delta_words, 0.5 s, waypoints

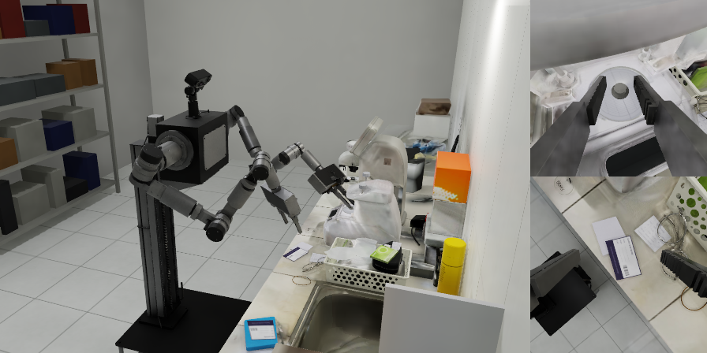R 101 755 1547, 36 91 22, 51 1 -86, 83. L 332 722 1670, 63 59 -50, -62 0 -78, 29. Base. Head 0 33. Camera 877, 0 34 94, 100 0 0

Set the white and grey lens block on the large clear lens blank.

R away 1 ccw 1 close 1 L left 16 up 30 away 13 tipaway 0 open 1 B500500499 E500500
